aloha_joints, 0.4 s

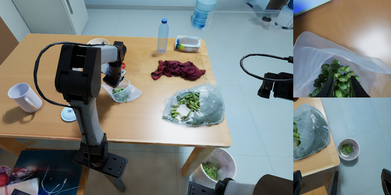R joints -13 77 99 -84 -5 -12, 274 -280 318, 47 -2 -88, 0 -100 2, 98. L joints 10 105 71 -47 -12 -69, 351 326 60, 12 24 -96, 98 -19 7, 20. Camera -124 -6 698, 57 19 -80, 32 -95 0
[0.168, 1.827, 1.231, -0.814, -0.217, -1.210, 0.21, -0.235, 1.349, 1.732, -1.473, -0.090, -0.216, 1.00]

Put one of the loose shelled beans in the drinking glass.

[0.167, 1.839, 1.235, -0.835, -0.239, -1.207, 0.21, -0.235, 1.349, 1.732, -1.473, -0.090, -0.216, 1.00]
